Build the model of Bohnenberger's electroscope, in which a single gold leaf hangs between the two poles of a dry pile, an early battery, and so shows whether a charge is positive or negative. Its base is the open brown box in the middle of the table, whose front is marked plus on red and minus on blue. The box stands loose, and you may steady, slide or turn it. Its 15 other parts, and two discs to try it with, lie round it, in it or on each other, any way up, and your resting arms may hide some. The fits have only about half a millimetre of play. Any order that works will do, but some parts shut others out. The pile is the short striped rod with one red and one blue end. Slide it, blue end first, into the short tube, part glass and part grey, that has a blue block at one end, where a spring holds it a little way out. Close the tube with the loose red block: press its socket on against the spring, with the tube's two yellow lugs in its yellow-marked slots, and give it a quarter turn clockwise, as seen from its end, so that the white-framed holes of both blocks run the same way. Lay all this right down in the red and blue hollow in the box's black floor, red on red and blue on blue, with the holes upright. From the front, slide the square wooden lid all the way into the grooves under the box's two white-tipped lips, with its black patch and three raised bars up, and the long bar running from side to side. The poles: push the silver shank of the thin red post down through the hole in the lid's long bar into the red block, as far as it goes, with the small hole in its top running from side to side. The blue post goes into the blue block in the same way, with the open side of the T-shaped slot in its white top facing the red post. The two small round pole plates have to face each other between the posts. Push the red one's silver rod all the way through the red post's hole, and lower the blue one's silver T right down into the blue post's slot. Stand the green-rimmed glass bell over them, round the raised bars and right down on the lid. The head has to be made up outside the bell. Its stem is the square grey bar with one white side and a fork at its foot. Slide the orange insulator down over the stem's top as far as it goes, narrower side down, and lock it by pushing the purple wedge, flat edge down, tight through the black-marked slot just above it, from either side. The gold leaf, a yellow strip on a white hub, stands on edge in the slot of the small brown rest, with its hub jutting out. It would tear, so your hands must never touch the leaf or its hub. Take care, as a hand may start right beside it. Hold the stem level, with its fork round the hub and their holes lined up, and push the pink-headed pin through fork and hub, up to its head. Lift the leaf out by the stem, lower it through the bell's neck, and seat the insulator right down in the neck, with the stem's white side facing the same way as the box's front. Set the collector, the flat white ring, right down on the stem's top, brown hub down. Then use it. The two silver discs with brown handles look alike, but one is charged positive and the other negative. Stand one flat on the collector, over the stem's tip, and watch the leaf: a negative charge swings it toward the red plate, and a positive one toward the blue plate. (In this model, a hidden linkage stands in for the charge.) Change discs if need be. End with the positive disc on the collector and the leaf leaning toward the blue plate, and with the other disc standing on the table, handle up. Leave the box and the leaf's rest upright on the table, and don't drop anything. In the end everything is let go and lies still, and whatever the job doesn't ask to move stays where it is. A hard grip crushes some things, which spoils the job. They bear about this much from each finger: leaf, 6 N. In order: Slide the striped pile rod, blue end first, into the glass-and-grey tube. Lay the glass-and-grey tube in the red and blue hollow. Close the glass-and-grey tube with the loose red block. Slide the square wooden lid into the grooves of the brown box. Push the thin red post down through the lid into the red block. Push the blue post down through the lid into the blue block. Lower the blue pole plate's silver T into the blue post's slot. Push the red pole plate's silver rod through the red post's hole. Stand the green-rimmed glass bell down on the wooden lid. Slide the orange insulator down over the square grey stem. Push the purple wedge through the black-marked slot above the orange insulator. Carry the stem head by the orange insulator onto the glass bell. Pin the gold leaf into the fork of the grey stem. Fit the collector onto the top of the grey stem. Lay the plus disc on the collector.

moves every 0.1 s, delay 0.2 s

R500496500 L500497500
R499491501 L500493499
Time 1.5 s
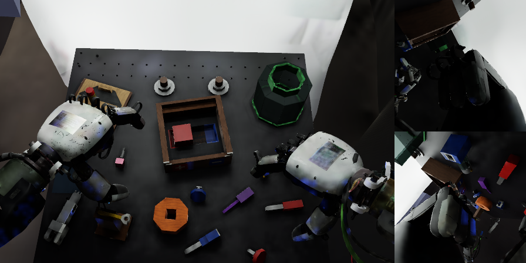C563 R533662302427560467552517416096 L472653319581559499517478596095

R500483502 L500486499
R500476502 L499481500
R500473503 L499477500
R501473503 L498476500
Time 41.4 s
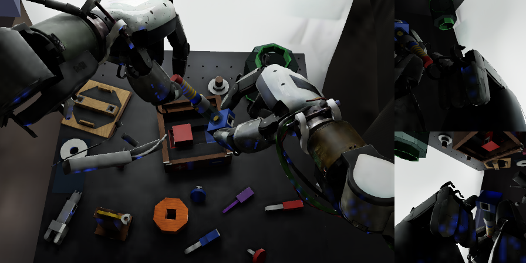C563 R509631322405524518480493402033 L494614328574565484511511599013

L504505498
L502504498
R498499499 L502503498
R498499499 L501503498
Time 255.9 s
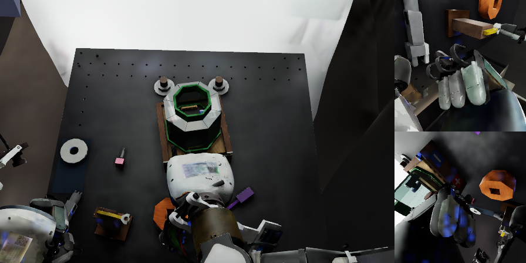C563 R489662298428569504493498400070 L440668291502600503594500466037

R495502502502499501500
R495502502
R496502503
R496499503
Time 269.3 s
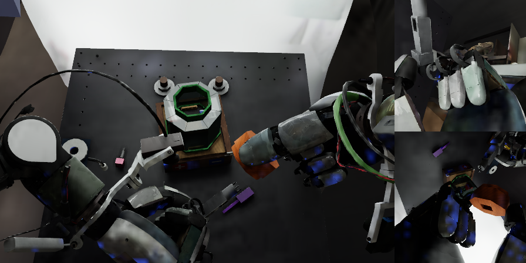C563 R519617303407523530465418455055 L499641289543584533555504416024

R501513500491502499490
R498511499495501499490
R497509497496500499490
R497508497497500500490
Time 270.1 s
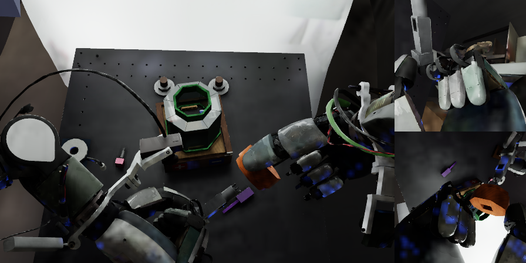C563 R520626303409530529462412473055 L499640288544584532554503416024

R496501497
R498500498
R498500498
R498500498
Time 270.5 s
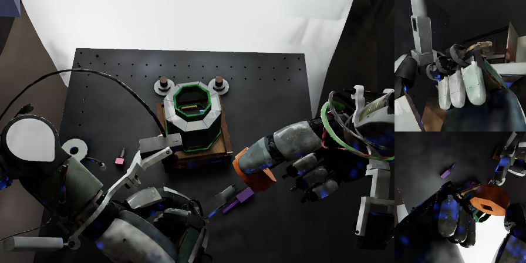C563 R519627302409530529462411473055 L499640288544584532554503416024

R499499498
hold
hold
hold
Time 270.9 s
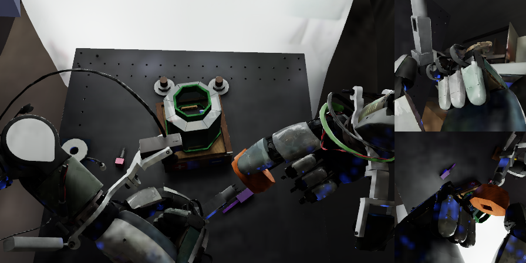C563 R519627302409530529462411473055 L499640288544584532554503416024

R498502498500501502490
R497504496500501504490
R498504496500500503490
R500505497501501503490
R498505497501501504490
R499504497500500503490
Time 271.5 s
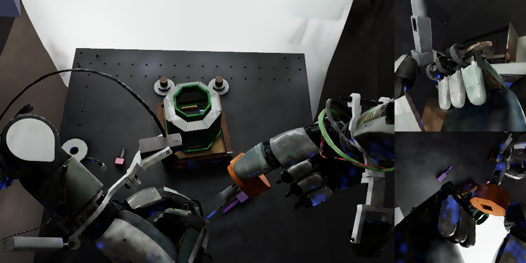C563 R517628301408526529466410473055 L499640288544584532554503416024

R500502498
hold
hold
hold
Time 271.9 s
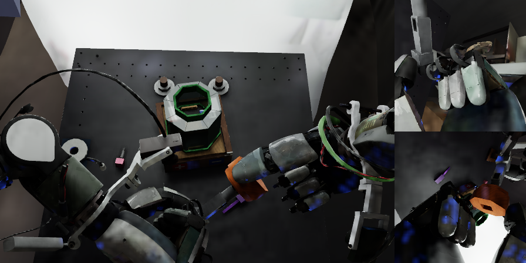C563 R517629300407524529468409473055 L499640288544584532554503416024

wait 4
R499501499
R497502498
R495503497
R495503497
R495503497
R495503497
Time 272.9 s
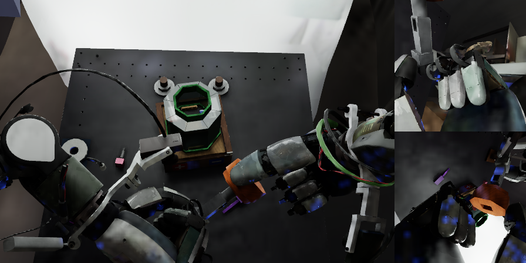C563 R516630299407523530469409473055 L499640288544584532554503416024

R494504496
R494504496
R496502497
R498501499
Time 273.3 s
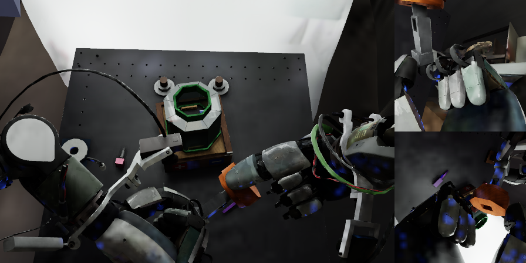C563 R514631298407523530469409473055 L499640288544584532554503416024

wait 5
R499500499
R498500499
hold
hold
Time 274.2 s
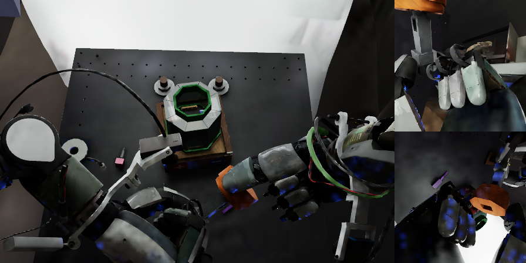C563 R513632297407523530468409473055 L499640288543584532554503416024

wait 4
R498501499
R496503498
R495503496
R495503495
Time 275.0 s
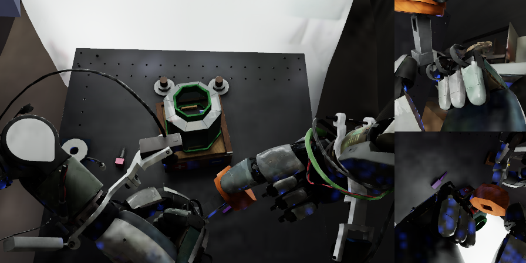C563 R513632297407523530468409473055 L499640288543584532554503416024

R495503495
R494503496
R496502497
R498501499
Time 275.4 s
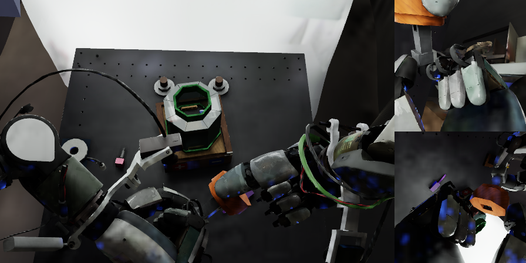C563 R511633296407523530468409473055 L499641288543584531554503416024

hold
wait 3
R498501498
R496503497
R494504495
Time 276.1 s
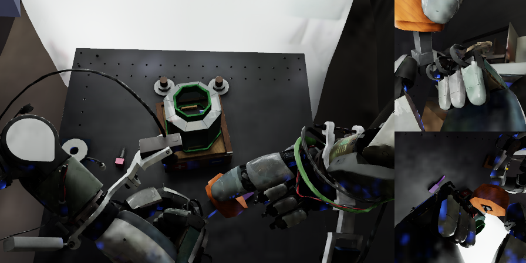C563 R510634295407523530468409473055 L499641288543585531554503416024

R493504495
R494504495
R494504495
R494504495
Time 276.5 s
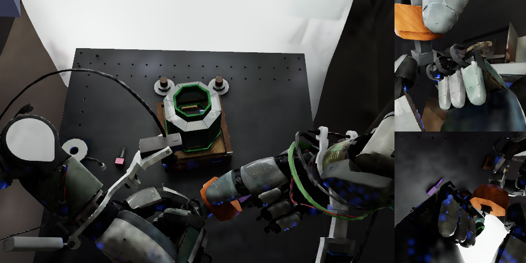C563 R508635294407523530469409473055 L499641288543585531554503416024

R494504495
R496503496
R496503496
R495503496
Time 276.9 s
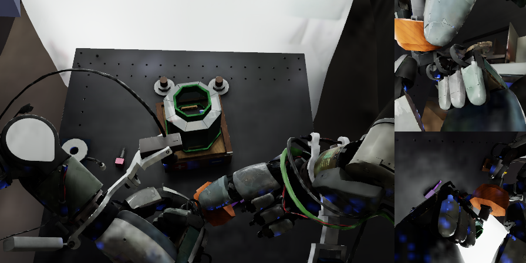C563 R506636293407523530469409473055 L499641288543585531554503416024

R497503496
R499502498
hold
hold
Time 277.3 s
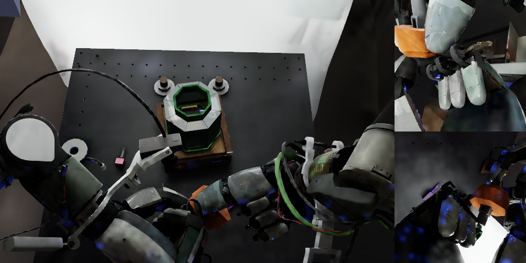C563 R505637292407523530469409473055 L498641288543585531554503416024

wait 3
R500500500500500500514
R499499500
R499500500500500500505
hold
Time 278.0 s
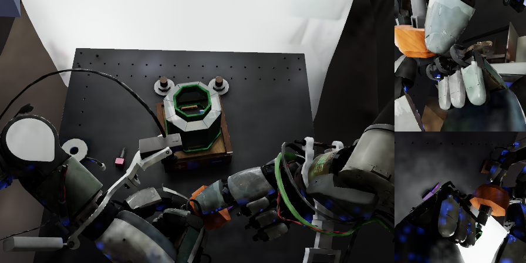C563 R504637292407523530469409473055 L498641288543585531554503416024

hold
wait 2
R501500501500500500507
R502500501500500500507
R502501501500500500514
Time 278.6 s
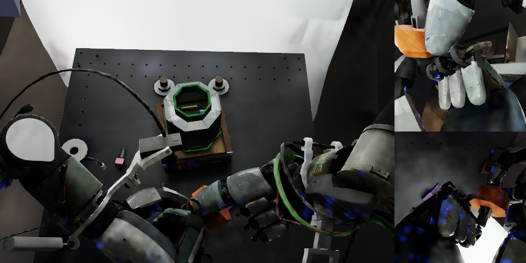C563 R504637292407523530469409473057 L499641288543585531554503416024

R502501501500500500513
R501501501500500500510
R501501501500501500507
R501500501500501500506
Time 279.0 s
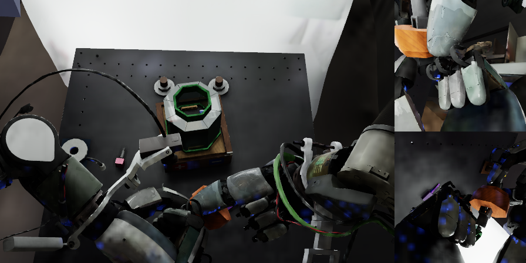C563 R504637292407523529469409472065 L499641288543585531554503416024

R502500501500500500505
hold
hold
hold
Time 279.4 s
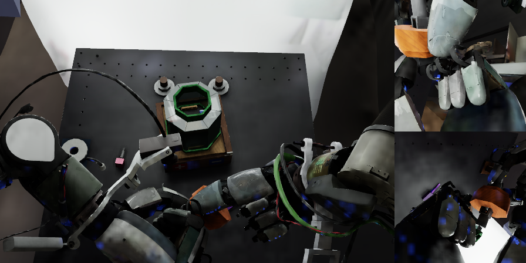C563 R504637292407523529469409472067 L499641288543585531554503416024

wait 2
R503499502
R505497503
R511494507 L496501499
R516491510 L491501498501501501490
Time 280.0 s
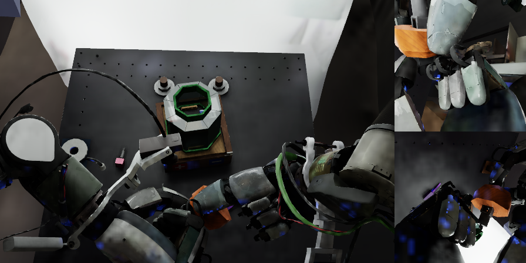C563 R505637292407523529469409472067 L499641288543585531554503416024

R516493512503499499467 L487501497
R514496511506497497467 L485502496
R509502507509493494476 L479502494500502502490
R505505505512490493491 L473503493500502503490
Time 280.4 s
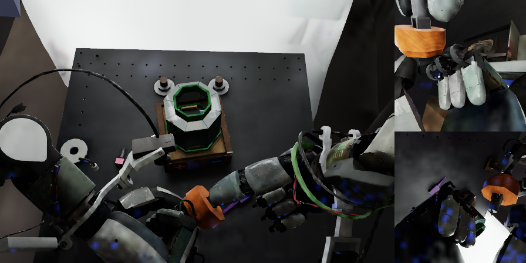C563 R511636295407524527468410470054 L496641288543584532554505416024

R502507503513488492500 L470503493501502503490
R500508501513487492500 L469503492501502503490
R499508500513486491500 L474503493500501503490
R500509500513486491500 L481502495
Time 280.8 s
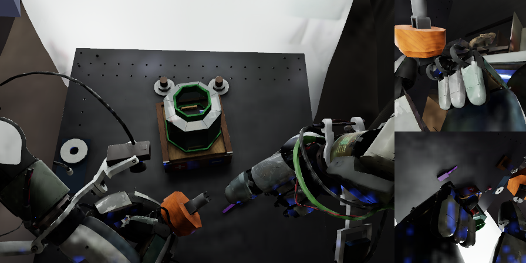C563 R514637298407530520464420452037 L487641286542585532551507414024

R499509499512486491500 L485501496500501502490
R499509499511485490500 L486501495
R499509500511485490500 L491501497
R499509500511486491500 L495500499
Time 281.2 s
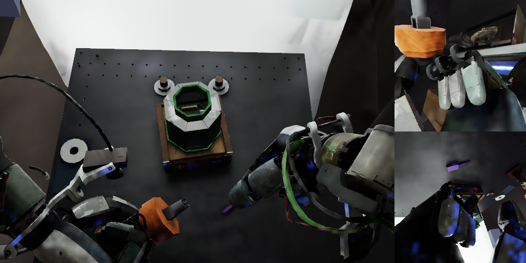C563 R516641299409541509464435433037 L480642285540586532549509413024

R500510499511485490500 L498500499
R500510499511485490500
R499510500510485490500
R499510499510485490500
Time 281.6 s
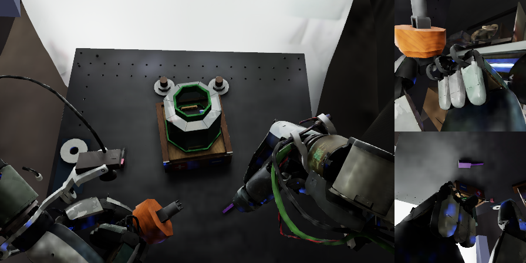C563 R517645301416555499471454416037 L478642284539586532549509413024

R499510499510485489500
R500510499509485489500
R499510499509485489500
R499510499509485489500
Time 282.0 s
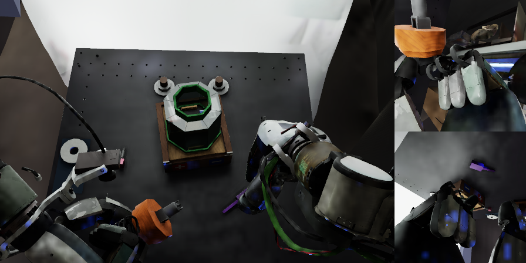C563 R519648302425566493480468407037 L478642284539586532549509413024

R499510499508484489500
R499510499508484489500
R500510500508484490500
R500510499508485489500
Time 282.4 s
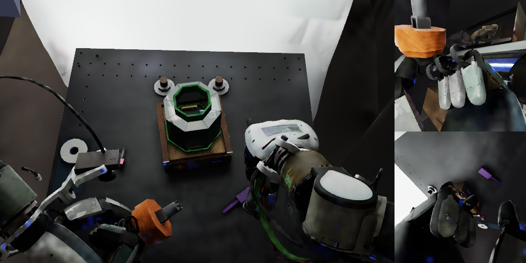C563 R520651303439578488495481402037 L478642284539586531549509413024

R500511499508485489500
R499511499508484489500
R500511498507484489500
R500511499507485488500
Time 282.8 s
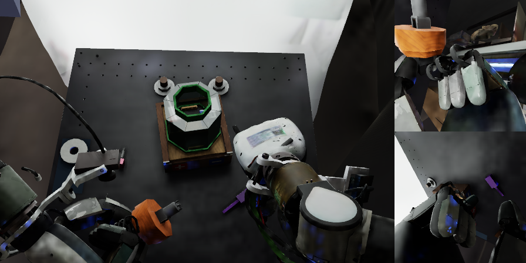C563 R522655304455588487513492401037 L478642284539586531549509413024

R500511499507485488500
R499511499507485489500
R499512499507484489500
R500512499506485488500
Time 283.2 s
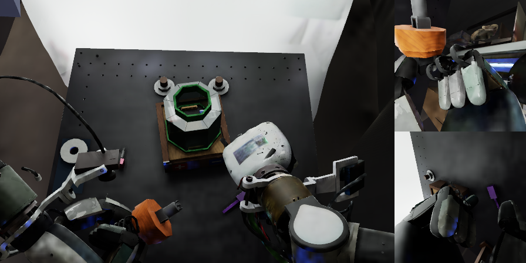C563 R524658306473596490531499405037 L478642284539586531549509413024

R501512499506485488500
R500512500506485489500
R499513500505489491500
R498513500503493495500
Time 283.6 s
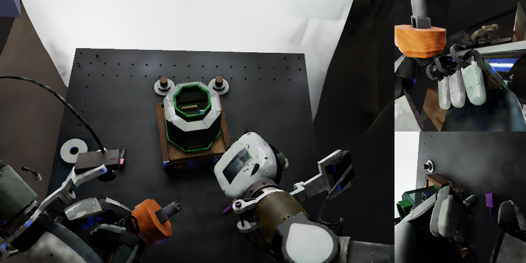C563 R525662306491600496550501413037 L478642284539586531549509413024

R497511501501495497500
R498509501501496497500
R497508501
R496508501
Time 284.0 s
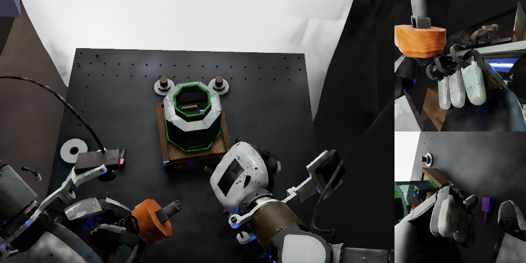C563 R525666307499600499558500418037 L478642284539586531549509413024

R496508501
R497506500
R498503499
R498501499
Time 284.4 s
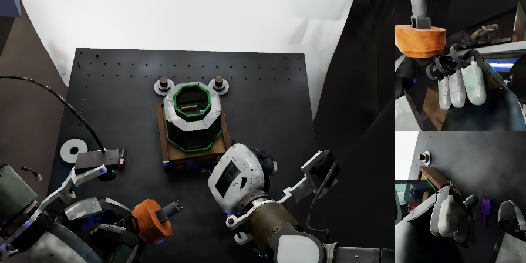C563 R524668308500600500559500419037 L478642284539586531549509413024

hold
hold
hold
hold
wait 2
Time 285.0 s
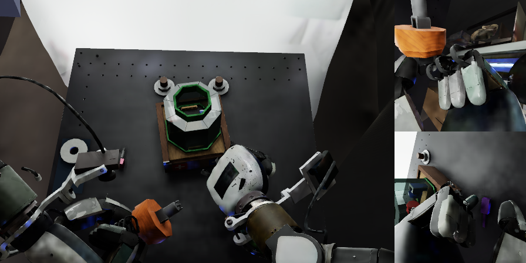C563 R524669308500600500559499420037 L478642284539586531549509413024

hold
R500487500
R501474500
R500465501
R499463501
R500465500
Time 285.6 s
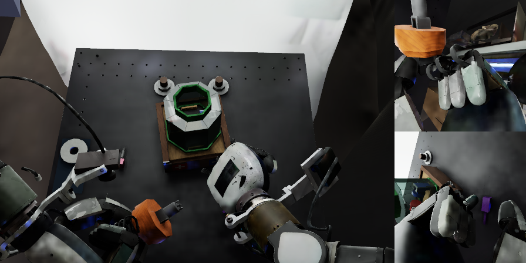C563 R524664307502600499559498420037 L478642284539586531549509413024

R499465500
R500477500
R500489500
R501497500
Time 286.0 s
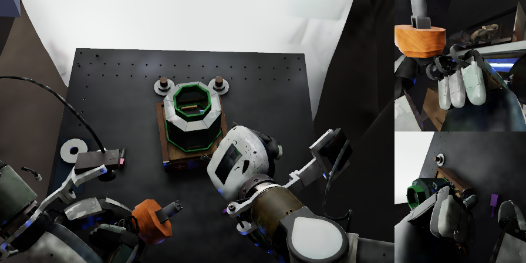C563 R524652308501600499560499420037 L478642284539586531549509413024

hold
hold
hold
hold
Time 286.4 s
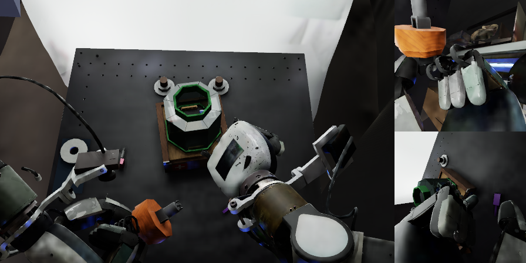C563 R524650308500600500559499420037 L478642284539586531549509413024

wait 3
R499507501
R498514502
R496524502500498499500
R496528502
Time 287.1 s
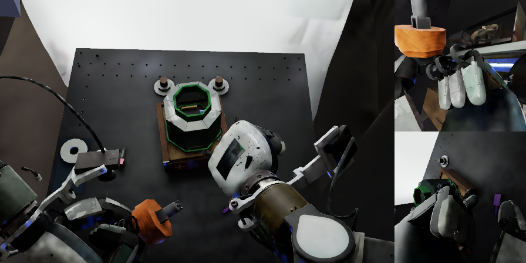C563 R524651308500600500559500419037 L478642284539586531549509413024

R496527502
R497518502
R497515501
R497514501
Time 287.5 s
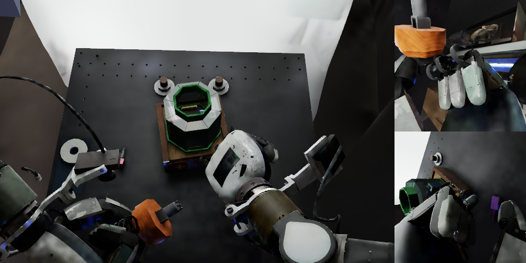C563 R523659309500600500560500420037 L478642284539586531549509413024

R498514500
R499512500500499500500
R499510500
R499509500
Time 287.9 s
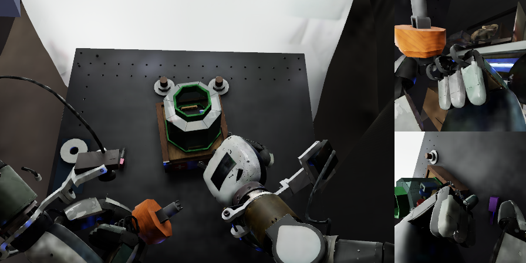C563 R522664309500600500560500420037 L478642284539586531549509413024

R499509500
R499509500
R499507500
R499504500
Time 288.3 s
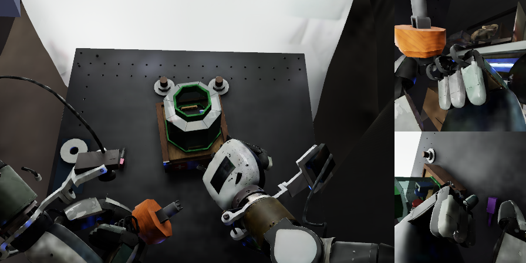C563 R522667309500600500561500420037 L478642284539586531549509413024

R499502501
hold
hold
hold
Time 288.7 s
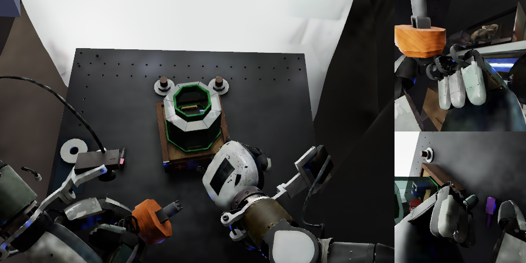C563 R522668309500600500561500421037 L478642284539586531549509413024

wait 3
R500503499
R500506498499501500500
R500508498498502500500
R499506499
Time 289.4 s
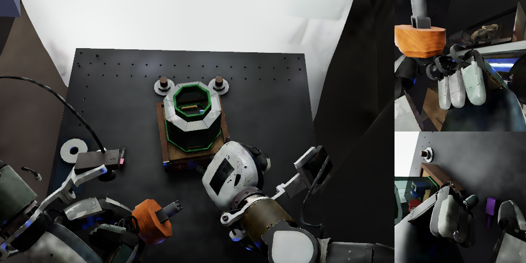C563 R522669309500600500561500421037 L478642284539586531549509413024

R500506499
R500506499
R500506500
R500506500
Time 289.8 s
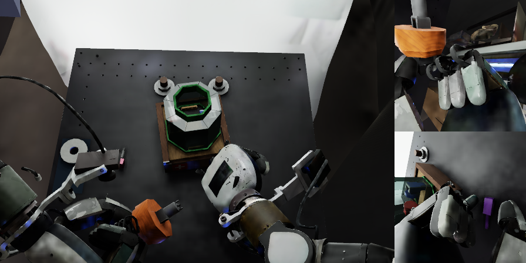C563 R522671309500600498559499420037 L478642284539586531549509413024

R500504500
hold
hold
hold
